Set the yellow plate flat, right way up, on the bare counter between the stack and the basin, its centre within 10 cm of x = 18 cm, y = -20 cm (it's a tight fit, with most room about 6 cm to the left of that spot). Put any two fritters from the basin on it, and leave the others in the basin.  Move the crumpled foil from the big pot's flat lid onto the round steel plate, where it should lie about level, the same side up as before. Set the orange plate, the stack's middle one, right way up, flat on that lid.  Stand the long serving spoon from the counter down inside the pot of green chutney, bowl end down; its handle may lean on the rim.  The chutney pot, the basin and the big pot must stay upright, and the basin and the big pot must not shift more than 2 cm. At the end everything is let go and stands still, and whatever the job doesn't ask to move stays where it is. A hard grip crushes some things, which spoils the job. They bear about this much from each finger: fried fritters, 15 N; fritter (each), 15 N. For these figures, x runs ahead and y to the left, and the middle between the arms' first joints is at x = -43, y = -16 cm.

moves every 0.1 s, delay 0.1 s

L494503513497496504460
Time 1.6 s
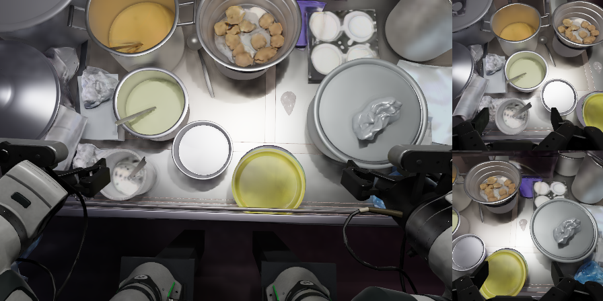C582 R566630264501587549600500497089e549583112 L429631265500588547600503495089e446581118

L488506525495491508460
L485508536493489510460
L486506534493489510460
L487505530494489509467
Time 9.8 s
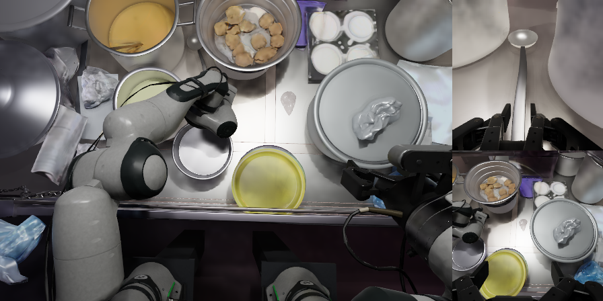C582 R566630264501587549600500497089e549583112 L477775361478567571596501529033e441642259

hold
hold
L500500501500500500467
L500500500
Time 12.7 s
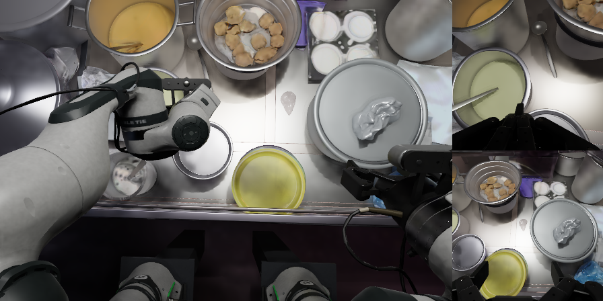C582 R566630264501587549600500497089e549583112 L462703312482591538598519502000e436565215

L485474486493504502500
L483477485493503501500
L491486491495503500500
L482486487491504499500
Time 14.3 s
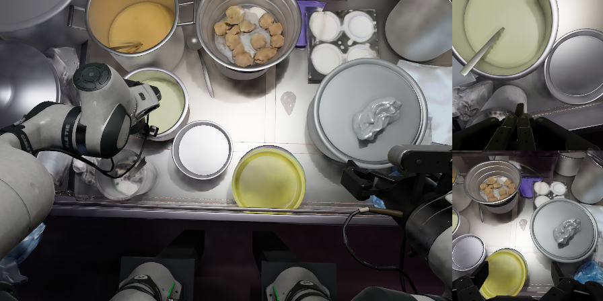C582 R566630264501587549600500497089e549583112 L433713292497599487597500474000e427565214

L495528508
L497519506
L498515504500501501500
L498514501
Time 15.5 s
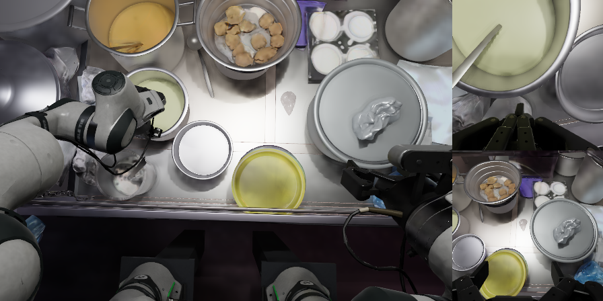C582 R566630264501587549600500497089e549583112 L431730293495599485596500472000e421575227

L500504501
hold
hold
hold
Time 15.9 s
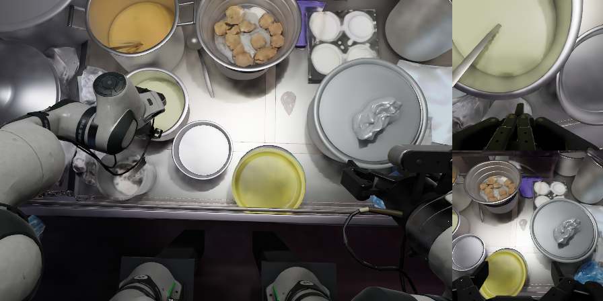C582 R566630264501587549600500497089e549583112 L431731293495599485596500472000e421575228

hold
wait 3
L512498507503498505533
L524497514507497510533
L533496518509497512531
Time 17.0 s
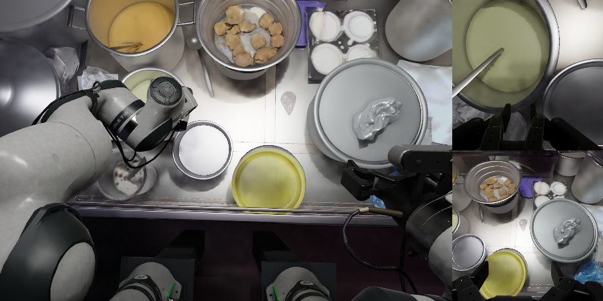C582 R566630264501587549600500497089e549583112 L448729303473596502595527482032e438576231

L527505519513496504500
L525507518514497502500
L525508517513497503500
L527510519514497504500
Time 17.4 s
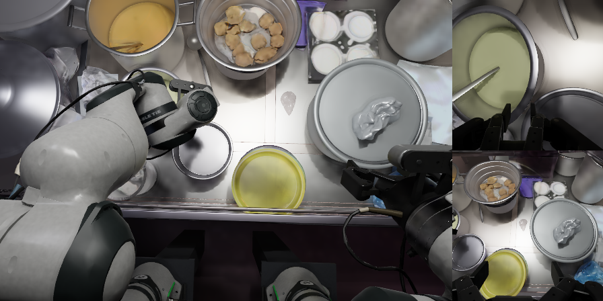C582 R566630264501587549600500497089e549583112 L459731311467593519594534494032e448579234

L525511521514497504500
L521514523514497500500
L519516523513497497500
L516517524513497495500
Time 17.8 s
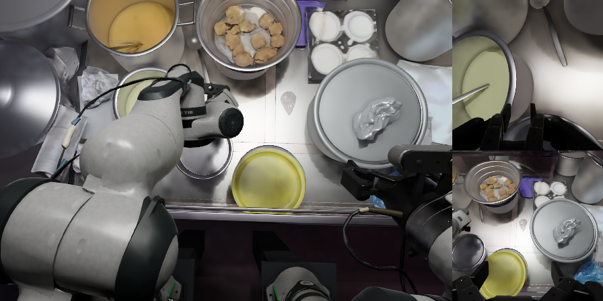C582 R566630264501587549600500497089e549583112 L470736320465587536593535505032e459586238

L515518524513497496500
L515520525513498496500
L514521525512498495500
L511522526512498495500
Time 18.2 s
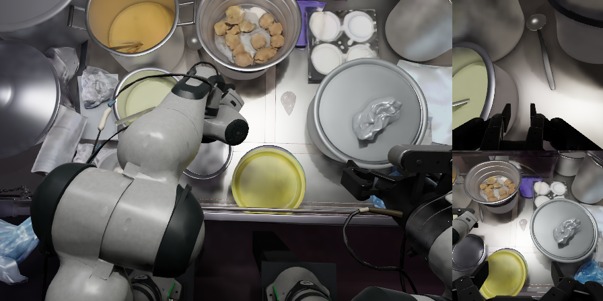C582 R566630264501587549600500497089e549583112 L476744330468581550595528516032e465596243

L508521527512498495500
L507523526510497495500
L506523524508497494500
L503524525507498494500
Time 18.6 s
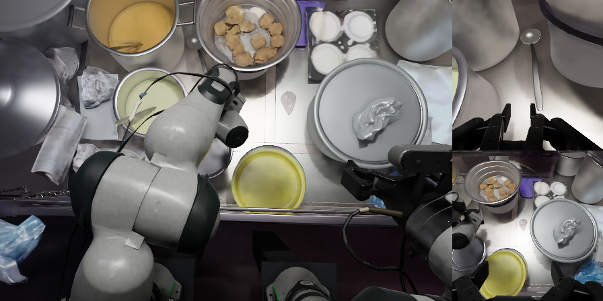C582 R566630264501587549600500497089e549583112 L479753340471574560596518523032e469608247

L501524525507498494500
L500524522506498494500
L500519519505498495500
L500515515504499496500
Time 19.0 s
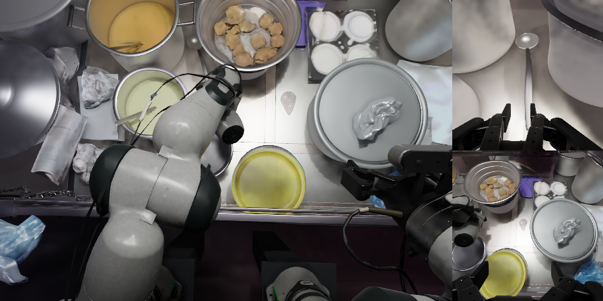C582 R566630264501587549600500497089e549583112 L478762349475570566596508527032e469619251

L501508508502500498500
L501507506502499498500
L500507506502499498500
L500509508502499498500
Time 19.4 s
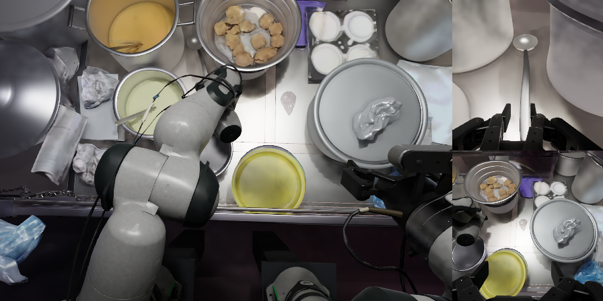C582 R566630264501587549600500497089e549583112 L479765353476568569596505528032e468625253

L499509505
L500506506501499498500e488507505
L500505505e487506505
L498507505501499498500
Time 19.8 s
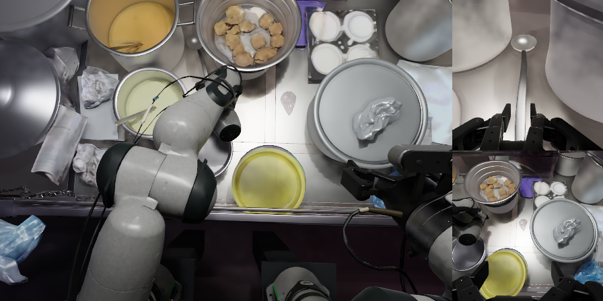C582 R566630264501587549600500497089e549583112 L479767355477568570595502530032e466628254

L498507504
L502504502
L501502500
hold
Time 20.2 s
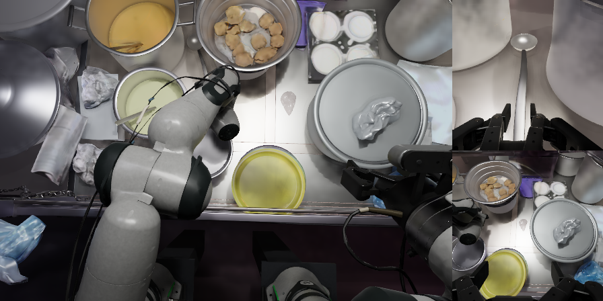C582 R566630264501587549600500497089e549583112 L478769357477567570595501530032e464631255

hold
L499502501
L499504504
L499504504
L498505504
L498505504
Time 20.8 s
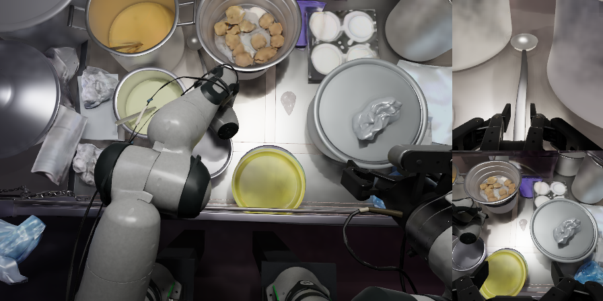C582 R566630264501587549600500497089e549583112 L478770358477567570595501530032e463632255

L499505504e490506503
L499506502e490507503
L499506501
L500505501
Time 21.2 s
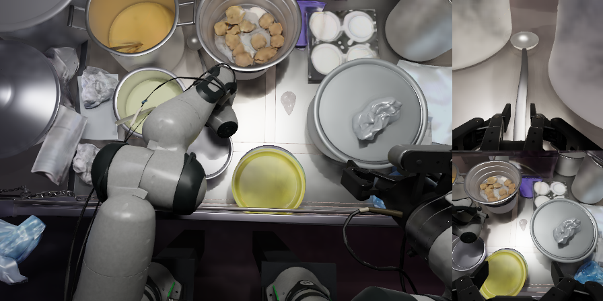C582 R566630264501587549600500497089e549583112 L477772359477568570595501531032e461635256

L503505500
L501505500
L499505500
L500506501
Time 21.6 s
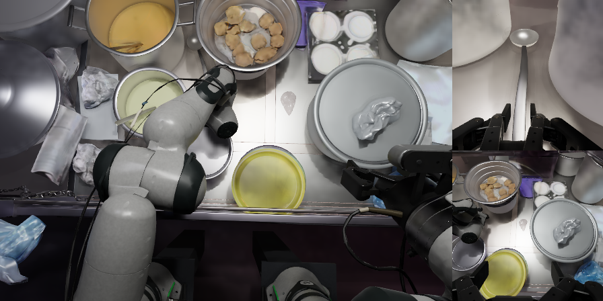C582 R566630264501587549600500497089e549583112 L477774359477568570595501530032e460637256

L500505501e493505502
L500505501e492505502
L499506499
L500500500
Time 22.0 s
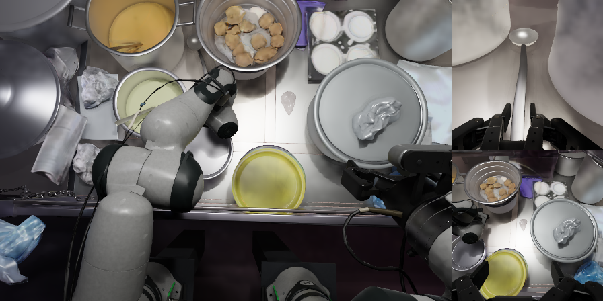C582 R566630264501587549600500497089e549583112 L477775359477567570595500530032e459638256

L500500500
hold
hold
hold
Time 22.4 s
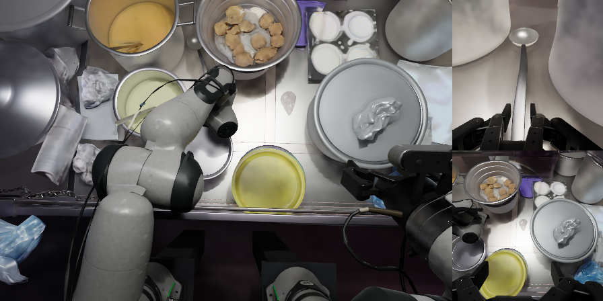C582 R566630264501587549600500497089e549583112 L477775360477568570595500530032e459638256

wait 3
L500500499500500500467
L500500499500500500467
L500500499500500500470
L499500500500500500480
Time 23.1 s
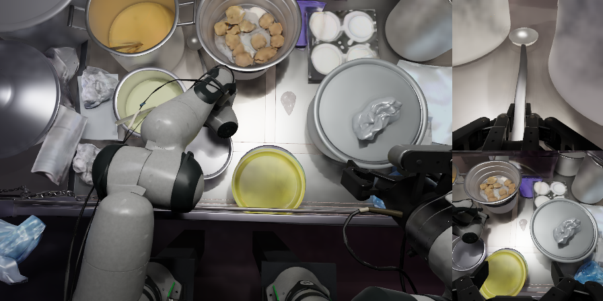C582 R566630264501587549600500497089e549583112 L478775359478568570595501530018e460638256

L499500500501500500482
L499500500500500500482
L500500500500500500482
hold
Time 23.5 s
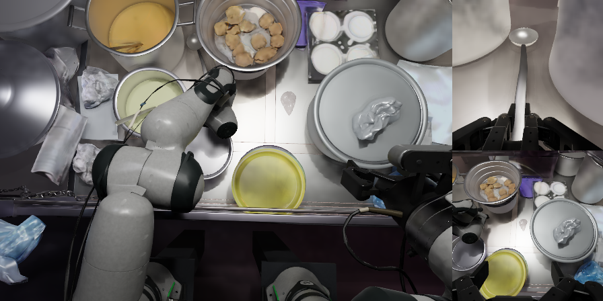C582 R566630264501587549600500497089e549583112 L477775359477567570595500530018e460638256

hold
hold
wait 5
L502485484494502500490
L503469468488504500490
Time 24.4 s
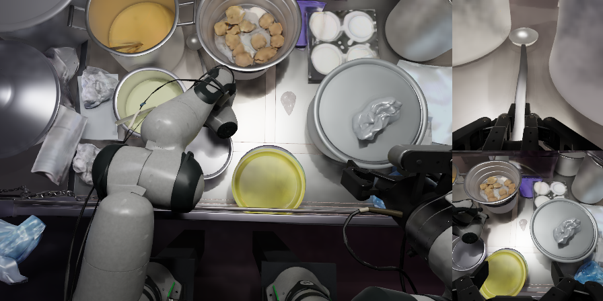C582 R566630264501587549600500497089e549583112 L478774357478569569596502529018e459632256

L501455461485505500490
L498455465486505500490
L496461464486502500490
L495459463487500501490
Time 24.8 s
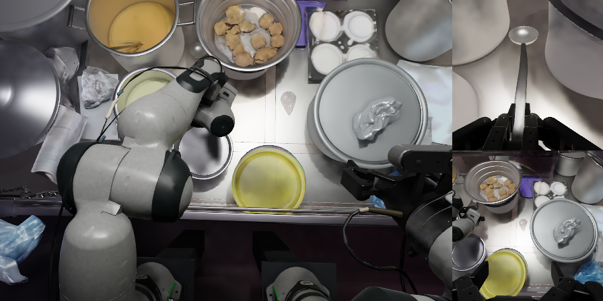C582 R566630264501587549600500497089e549583112 L478757342483583553597506522018e456610252

L494452466487500501490
L493451466486500501490
L487452470486500500490
L484452473486501500490
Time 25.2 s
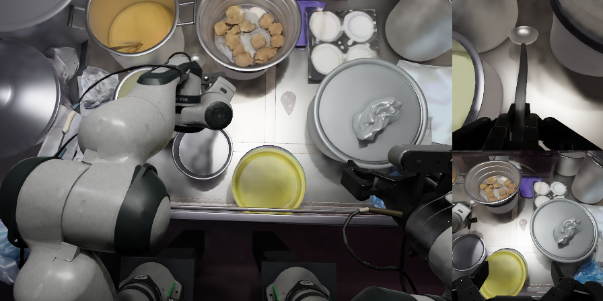C582 R566630264501587549600500497089e549583112 L476737328483591537597511520018e449590243

L482450478488504501490
L480450481489507501490
L478450485490507500490
L476450487489507500490
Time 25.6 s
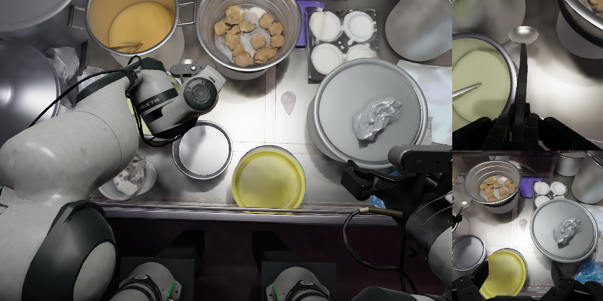C582 R566630264501587549600500497089e549583112 L466714320485596521599514508018e438573228

L473453485489508500490
L473455481489508500490
L474470477490507498490
L476481478491507497490
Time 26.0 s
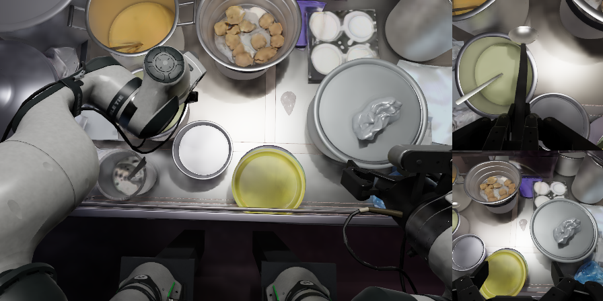C582 R566630264501587549600500497089e549583112 L455698314487599510599514496018e434566217

L479494476492507496490
L478497475493506496490
L478500475494506496490
L478503475494506496490
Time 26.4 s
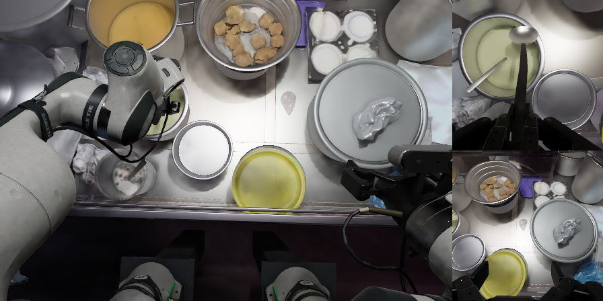C582 R566630264501587549600500497089e549583112 L446698304493600500599507484018e433562210

L479509477493506496490
L479513480492506496490
L482520487494504498490
L484526493497503500490e490508516
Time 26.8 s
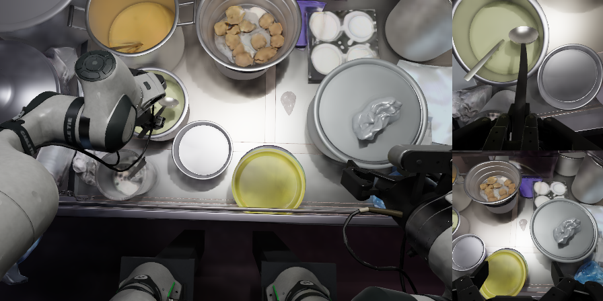C582 R566630264501587549600500497089e549583112 L437703294498599489597499476018e431563210

L488531500498503501490e490512522
L491532503
L491531506498501502490
L490528504499502502490
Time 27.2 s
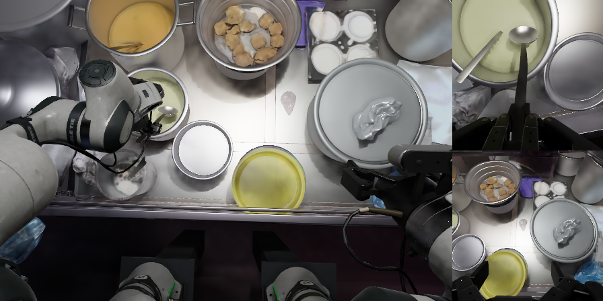C582 R566630264501587549600500497089e549583112 L433717294497599486596499473018e426567218

L495518504
L497514502
L496512500500500501490
L497514500
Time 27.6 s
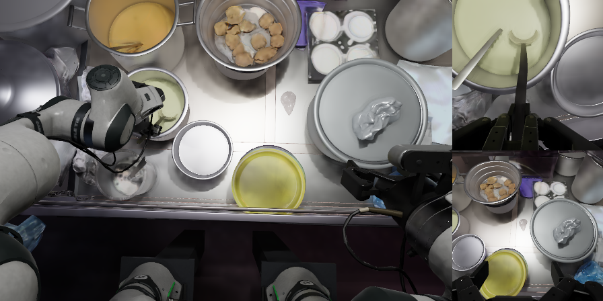C582 R566630264501587549600500497089e549583112 L432724294496599485596499471018e423572224

L497509502
L498506502
L498505501
L499508500
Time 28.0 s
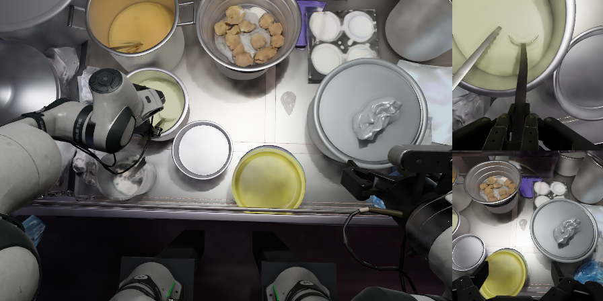C582 R566630264501587549600500497089e549583112 L431727294496599485596499471018e422574226

L498508500
L498507500
L498505500
L499503501
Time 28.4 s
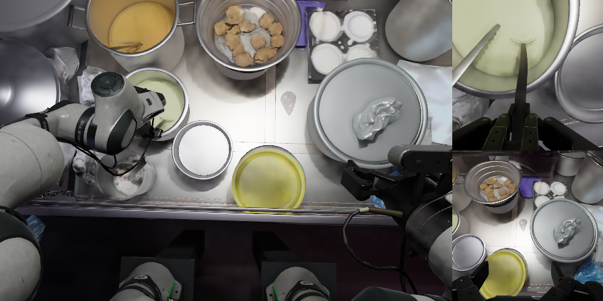C582 R566630264501587549600500497089e549583112 L431730293496599485596499471018e421575227

hold
hold
L499500501
L498500501
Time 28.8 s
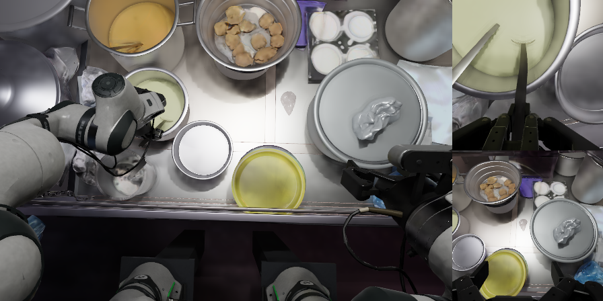C582 R566630264501587549600500497089e549583112 L431731293496599485596499471018e421575228

hold
hold
hold
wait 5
R507511506498504501500 L500499500499500500526
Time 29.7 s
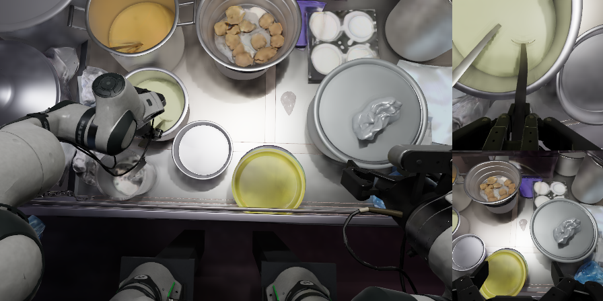C582 R566630264501587549600500497089e549581114 L431731293496599486596500472018e421575228

R513523512495508502500 L500499500499500500526
R518530517494510503500 L501500500499500500526
R517527517494510503500 L502501500500500500518
R516524514495509503500 L501501499500500500509
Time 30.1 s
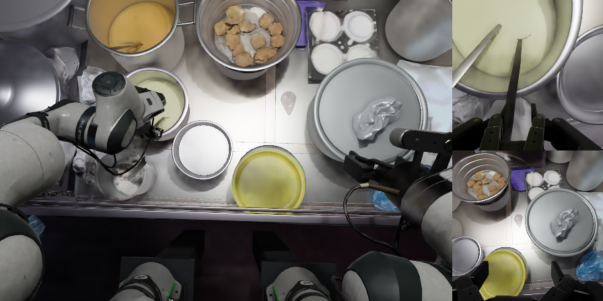C582 R573642269504591540598504482089e548571126 L431731293495599485596500471043e421575228

R516525514495509502500
R517526515495509503500
R516525515494509503500
R516525516494509503500 L501489502
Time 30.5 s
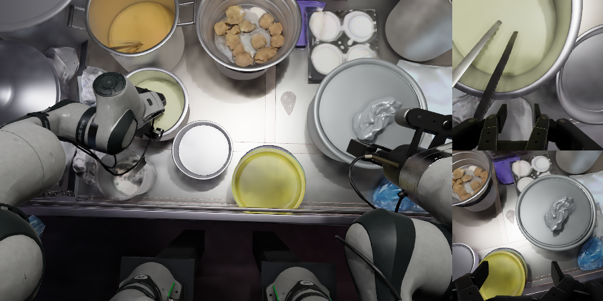C582 R578652274504594533595506470089e548563139 L431731293495599485596500472044e422574227

R516525516495509502500 L501478504
R516526515495509503500 L501470504
R516526514495510503500 L500471502
R514521513495508502500 L499471499502498502500
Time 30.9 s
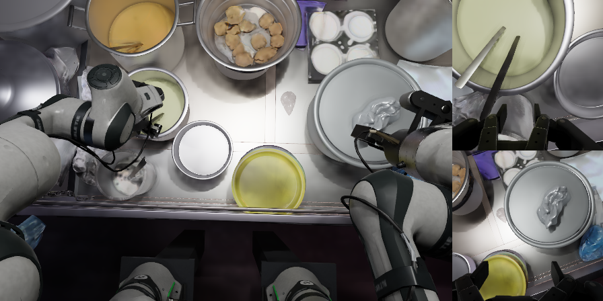C582 R585664280504597524589507456089e550557156 L431721295495599486596501471044e425570221

R511517512496506501500 L496466497505497505500
R509514509497506502500 L495462495506497507500
R507510506498504502500 L498474496504498505500
R507511507498503501500 L497477496504497504500
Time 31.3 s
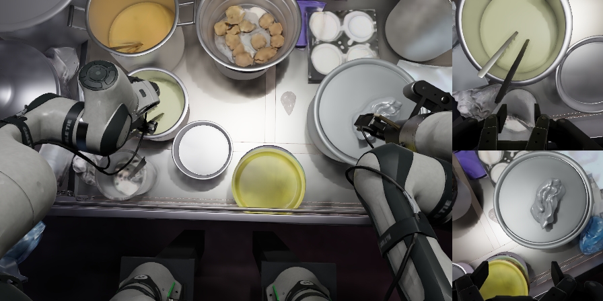C582 R589670283504598519585506448089e552555169 L429707295488599493596510475044e431563210

R508513508498505502500 L495473496505496505500
R510517510497506502500 L494463494507497507500
R509513508498504501500 L497473494505498505500
R507511508498504501500 L498478493504498503500
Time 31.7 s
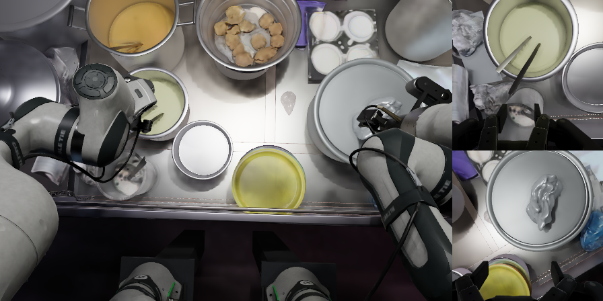C582 R593676286503599515582506443089e554555178 L428695293480598501596520481044e439558198

R507512507497505502500 L495474493505497502500
R510517509496505502500 L494463491507497504500
R508512508497504502500 L497474490504498503500
R507510507498504502500 L498479490503499500500
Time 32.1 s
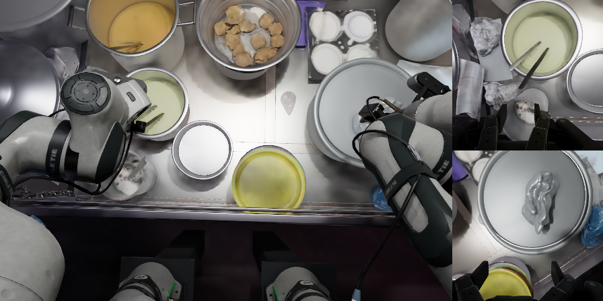C582 R596682289502599510577505437089e556556187 L426683291476597508596525486044e446556185

R508512506497505502500 L496475491505499498500
R510518509496506502500 L493464487507499499500
R507513508497504501500 L499475487504499500500
R507510507498504501500 L500480488503499499500
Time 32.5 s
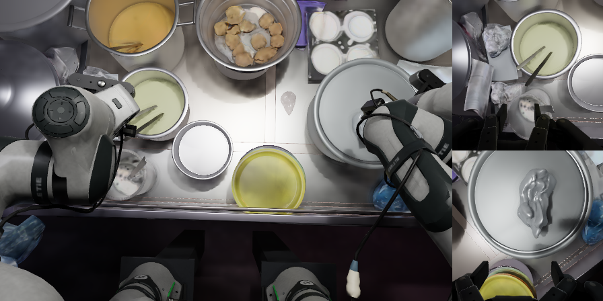C582 R599688292500600506573504432089e558559196 L424671287477596514596525490044e452557170

R508511506497505502500 L497476489505498498500
R511517509496505503500 L496466483507498498500
R508513509498504502500 L499476484504499499500e504508463
R506510507498504501500 L501480486504500499500e501509468
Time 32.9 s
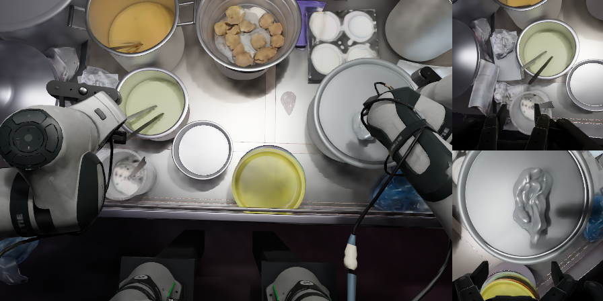C582 R602693295498600502567503426089e561562205 L423660282479595522597523494044e456560154

R507512506497505502500 L501477487505499498500
R510517509496505502500 L501469482506498499500
R509514508498504502500 L503477484504499499500
R505508505498503501500 L503485489504500497500
